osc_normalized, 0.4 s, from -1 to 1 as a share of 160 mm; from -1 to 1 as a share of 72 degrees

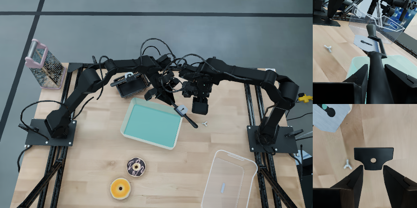R 133 -161 122, -2 -1 -100, 99 -15 -2, 22. L 130 -40 103, -79 -58 -20, -61 69 40, 18. Camera -298 21 1029, 41 1 -91, 3 -100 1

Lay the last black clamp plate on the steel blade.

[-0.106, 0.286, 0.079, 0.006, 0.006, 0.544, 0.71, 0.000, 0.000, 0.000, 0.000, 0.000, 0.000, 1.00]
